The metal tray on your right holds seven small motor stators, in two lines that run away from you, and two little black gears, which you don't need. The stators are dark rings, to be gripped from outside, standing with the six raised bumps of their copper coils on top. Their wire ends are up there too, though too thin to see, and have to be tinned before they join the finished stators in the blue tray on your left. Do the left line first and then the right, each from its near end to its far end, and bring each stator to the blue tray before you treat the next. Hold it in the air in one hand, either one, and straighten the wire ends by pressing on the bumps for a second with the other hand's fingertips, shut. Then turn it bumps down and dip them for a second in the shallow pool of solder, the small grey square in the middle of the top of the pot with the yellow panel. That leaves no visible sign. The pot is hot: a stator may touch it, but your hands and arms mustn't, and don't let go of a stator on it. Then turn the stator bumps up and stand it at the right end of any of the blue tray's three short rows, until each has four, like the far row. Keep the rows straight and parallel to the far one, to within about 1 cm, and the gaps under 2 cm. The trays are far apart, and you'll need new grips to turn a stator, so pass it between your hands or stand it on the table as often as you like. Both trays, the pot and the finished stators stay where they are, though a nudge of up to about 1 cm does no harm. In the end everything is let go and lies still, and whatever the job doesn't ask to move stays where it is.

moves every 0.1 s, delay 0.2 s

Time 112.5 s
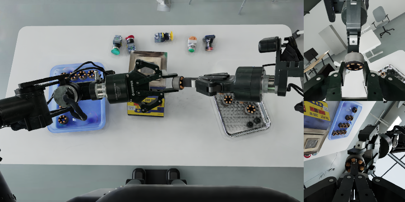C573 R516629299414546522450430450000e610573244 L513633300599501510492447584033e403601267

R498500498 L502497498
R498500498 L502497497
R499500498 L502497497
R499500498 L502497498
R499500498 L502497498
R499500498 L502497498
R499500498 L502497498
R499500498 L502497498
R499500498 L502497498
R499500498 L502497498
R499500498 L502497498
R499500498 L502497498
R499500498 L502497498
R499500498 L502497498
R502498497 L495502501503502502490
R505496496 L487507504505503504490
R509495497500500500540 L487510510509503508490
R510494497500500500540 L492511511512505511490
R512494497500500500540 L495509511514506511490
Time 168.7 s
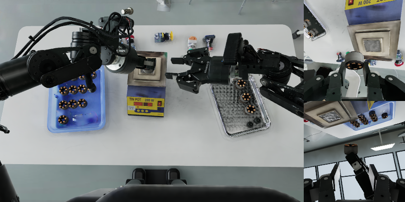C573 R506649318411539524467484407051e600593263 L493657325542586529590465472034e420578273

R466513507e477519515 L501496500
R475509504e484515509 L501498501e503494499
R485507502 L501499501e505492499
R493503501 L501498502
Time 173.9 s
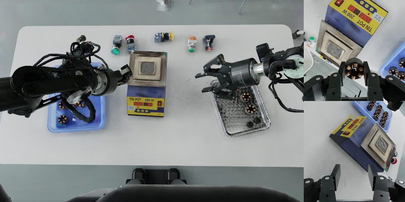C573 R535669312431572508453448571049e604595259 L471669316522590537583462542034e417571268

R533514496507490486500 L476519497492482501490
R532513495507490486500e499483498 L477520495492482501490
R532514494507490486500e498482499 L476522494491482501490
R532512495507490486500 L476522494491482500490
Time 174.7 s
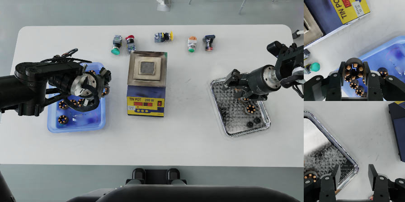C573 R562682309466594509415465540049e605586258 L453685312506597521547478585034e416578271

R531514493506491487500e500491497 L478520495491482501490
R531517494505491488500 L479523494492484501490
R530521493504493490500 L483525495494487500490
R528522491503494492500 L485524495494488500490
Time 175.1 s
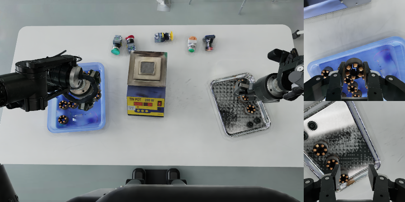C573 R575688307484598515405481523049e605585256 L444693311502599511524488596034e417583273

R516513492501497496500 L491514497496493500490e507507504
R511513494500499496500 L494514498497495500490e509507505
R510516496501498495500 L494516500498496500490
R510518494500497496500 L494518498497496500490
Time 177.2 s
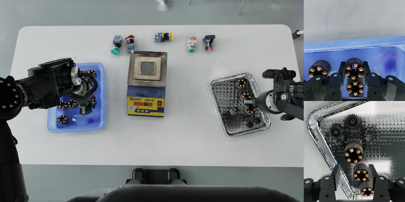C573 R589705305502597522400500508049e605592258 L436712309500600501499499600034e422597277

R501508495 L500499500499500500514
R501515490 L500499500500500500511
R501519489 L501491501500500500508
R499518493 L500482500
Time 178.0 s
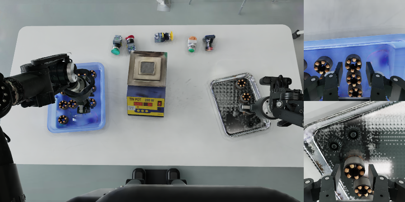C573 R589712302502598522400500508049e605596259 L437704309502600500500500600044e420591276

L525476498505503487507e490478491
L519480498504503490505
R500500500500500500474 L519481498504503489500
R500500500500500500474 L526478498505504486500
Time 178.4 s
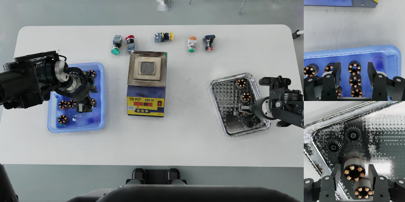C573 R589713302502598522400500508049e604597260 L444694308515599505502495600051e416582272

R500500500500500500483 L520482499504503489500
R500486500500500500489 L521481499505503489500
R500471500500500500489 L528476498506504485500
R495463503502499503489 L528476498505504485500
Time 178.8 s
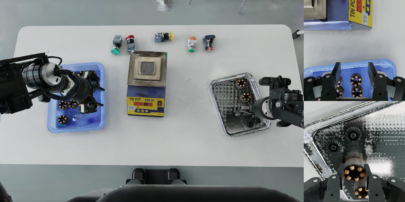C573 R589712302502598522400500508034e605596259 L452687307531595509505489599051e410579269

R489463502503498505490 L522480498504503488500
R486463502503498506490 L521482498505503489500
R491475503503498504490 L513488499503502493500
R487479503504498506490 L512489498502502493500
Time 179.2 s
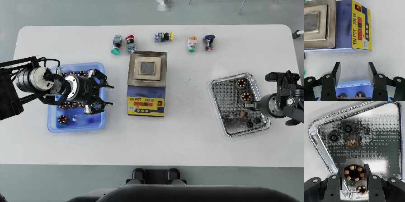C573 R586699301497597523400495506034e608588254 L463679306550586513507481598051e405578265

R478476500505496509490 L518485497503502490500
R473471501506495511490 L521483497504503489500
R484481501504497507490 L513489498503502493500
R485482501504498507490 L513489498503502493500
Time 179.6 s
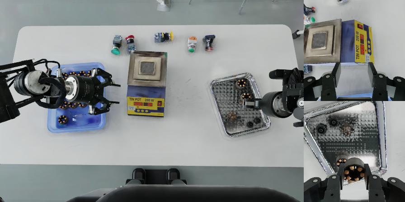C573 R579690301486595528401485501034e612583248 L470673305561578515507475597051e403578263

R478476500505496509490 L518485497504503490500
R473471501506495511490 L521483497504503489500
R484481501504497507490e507501487 L512490498502502494500
R485482501504498507490e507502487 L513489497502502493500
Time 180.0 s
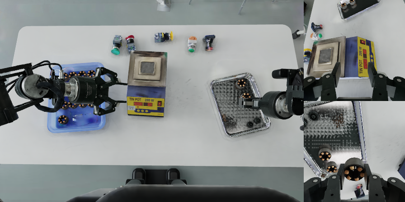C573 R570681301473590533404473494034e614581242 L476667305571569517506470595051e401579262

R479478499505497509490 L518485497504503490500
R474473499506495511490 L521483496504503489500
R484482501504497506490 L513490497502502493500
R485482501504497506490 L513490497502502493500
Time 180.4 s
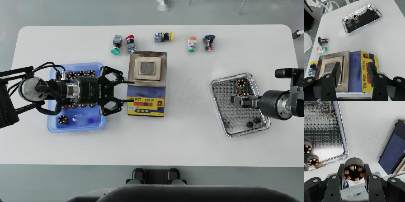C573 R562673301460584537408462487034e617581237 L483661304579558518505465593051e400581262

R478475500505496509490 L517486498504503491500
R474471500506496511490 L521483496504504489500
R484481501504498507490 L514490497502502493500
R484482501504497507490 L513490498503502493500
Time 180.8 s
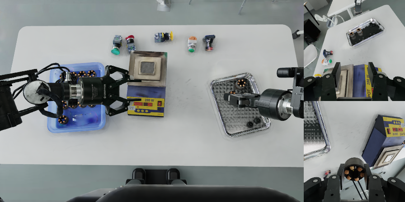C573 R553664301449576539414453480034e618580234 L489656303587547517503460592051e400583263

R477476500505496509490 L518485497504503491500
R474471500506495511490 L521483496504503489500
R483481500504497507490 L513490498503502493500
R484482500504497507490 L513491498502503493500
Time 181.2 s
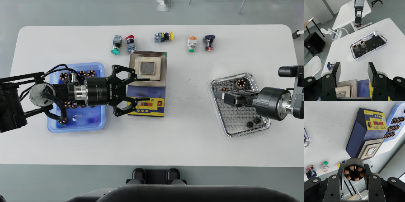C573 R545655301438567541422444472034e618580232 L496650302592535516501456590051e401585264

R478476500505496509490 L518485498504503491500
R474472500506495511490 L522483496504503489500
R484483499504497507490 L514489496502502493500
R478477498505496509490 L517484497503503492500
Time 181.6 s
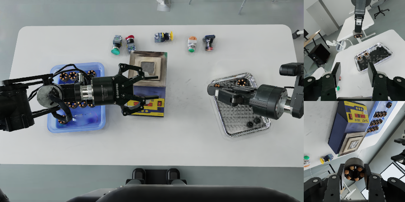C573 R537646301428556542431438464034e618580232 L502644301596522515498452588051e402589266

R466465498507494514490 L524473497506504487500
R462468497506494513490 L522475496505504488500e503519504
R465479496504496508490 L515484496502503492500e500517501
R470485496503497506490 L509490499501501495500
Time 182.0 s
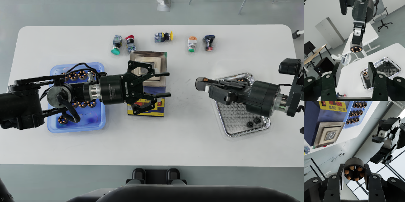C573 R526635301418540541443431454034e618580235 L510635300599507511494448585051e405593268

R474492496501498503490e496507514 L506495498
R477498497e495507514 L502498499
R486500497
R495500498 Le498505498
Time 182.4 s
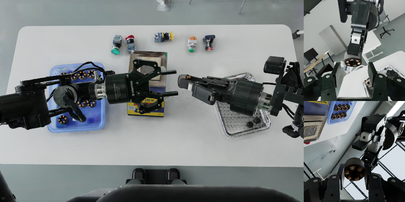C573 R515630300415533540449430450034e616582240 L513632299599500510491447584051e405597269

L501499499501501500471e497506498
L501500499500500500471
L500501500500500500481
L500501500500500500490
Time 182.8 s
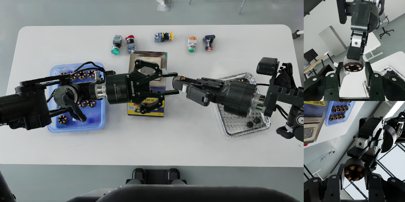C573 R512630299414533539450429450034e615582242 L514631299600500510492447584037e404598268

R502498499499497499514 L500501500500500500490
R506496498497495497513 L500500500500500501490
R510494499496493495510
R512493500495492494500 L501497500
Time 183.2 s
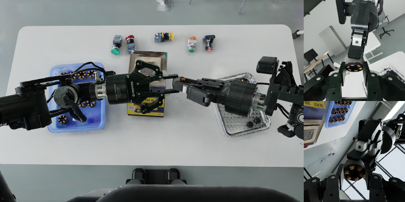C573 R513630298414535536450429450040e615582242 L513632299600500510492447584033e404598268

R509494502497496496500 Le497507498
R507495502498497497500 Le497508497
R508497498497495496500
R505496500499496498500
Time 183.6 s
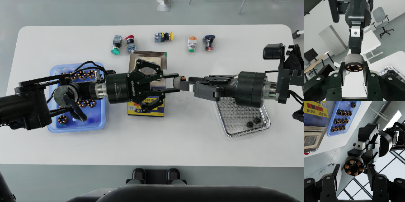C573 R516629298413543526450429450046e615580241 L514631299600500510492447584033e404599268

R501498501500499499460
R500501501500500499460
R499501500500500500467
R498502500500499500487
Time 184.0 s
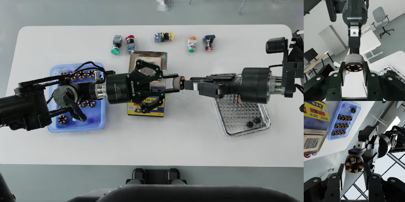C573 R518628298414546522450429450024e614579241 L514631299599500510492447584033e403600268

R497503500
R496504501 Le498506498
R495504501 Le498507498
R495504501
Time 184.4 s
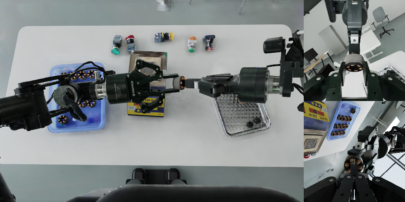C573 R517628298413545521451429450000e614579242 L514631299600501510492447584033e403600267

R497503501
R499502500
hold
L501498499
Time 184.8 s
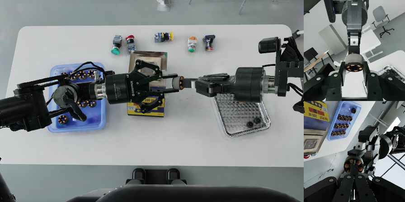C573 R516629298414546521450429450000e613579243 L513632299599501510492447584033e402601267

L501498499
L501498499
L501498499
L501498499
L501498499
L501498499
L501498499
L501498499
L501498499
L501498499
L501498499
L501498499
L501498499
L501498499
L501498499
R503499499 L494504502503502501490
R506497498 L486509506506503503490
R510496498500501499540 L487513511509504508490
R511495498500501499540 L491512513512505512490
R512494497500500500540 L494509513514506512490
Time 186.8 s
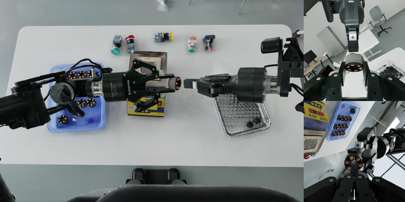C573 R517628298413546521451429450005e614579242 L510634300600504507497442581033e403601267

R514492497501500500522 L495510513515506512490e504498503
R516493499502500500509 L495510512514506512490e504500503
R516494498503499500500 L495509513514505511490
R511499500505498499500 L495510514514506512490
